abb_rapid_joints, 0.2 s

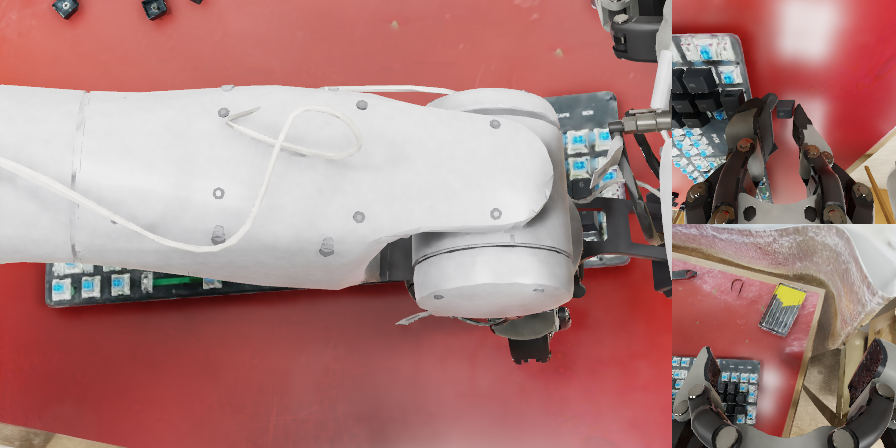R joints -88 -79 92 -126 -77 -3 63, 463 -242 194, 81 12 -57, 16 -99 2, 121. L joints 14 -105 16 -65 17 3 -69, 285 -144 32, 1 -4 -100, -99 -13 -1, 13. Camera 112 -205 848, 26 24 -94, 10 -97 -22
T_ROB_R: MoveAbsJ [-88.0,-78.6,91.8,-125.6,-77.4,-3.2,63.3], vmax, fine, tool0;
T_ROB_R: g_MoveTo 120.6;
T_ROB_L: MoveAbsJ [14.3,-104.9,15.9,-65.5,17.0,2.6,-68.6], vmax, fine, tool0;
T_ROB_L: g_MoveTo 13.1;

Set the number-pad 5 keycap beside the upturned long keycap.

T_ROB_L: MoveAbsJ [15.3,-105.6,16.6,-63.9,17.4,1.8,-67.7], vmax, fine, tool0;
T_ROB_L: g_MoveTo 6.6;
